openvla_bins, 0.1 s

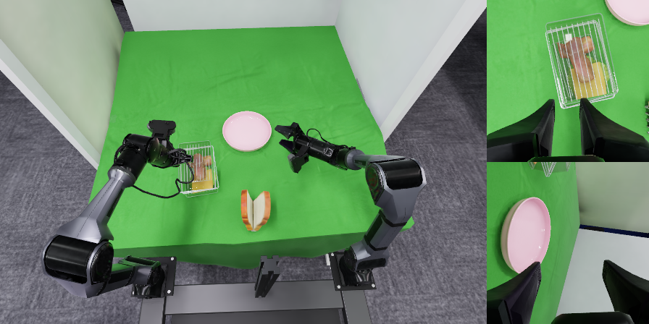R 127 -91 935, -76 -35 55, -29 -58 -76, 64. L -221 -6 839, 5 12 99, 100 7 -6, 25. Camera 933, -1 -52 -86

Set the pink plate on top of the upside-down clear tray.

134 126 126 130 130 132 162 128 128 128 128 128 128 66
